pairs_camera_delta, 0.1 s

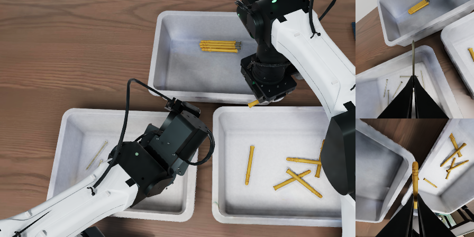R 177 -45 797, 6 50 86, 43 77 -47, 7. L -16 40 793, 7 -24 97, 90 44 4, 2. Camera 873, -10 -38 -92

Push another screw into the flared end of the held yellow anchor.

R: position x=+4 y=-5 z=-9 rotation rx=+1.1 ry=+0.3 rz=+0.5 grip=-7 | L: position x=+14 y=-18 z=-15 rotation rx=+7.8 ry=-7.5 rz=+8.8 grip=-2
